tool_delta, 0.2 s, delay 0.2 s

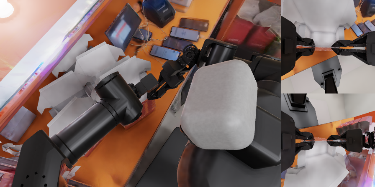R 38 838 351, -62 71 -35, -58 -11 81, 2. L -41 840 294, 8 98 19, 59 11 -80, 2. Camera 1032, 0 92 40, 100 0 0

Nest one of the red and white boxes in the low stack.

R496499504500500500498 L500501506500500500498
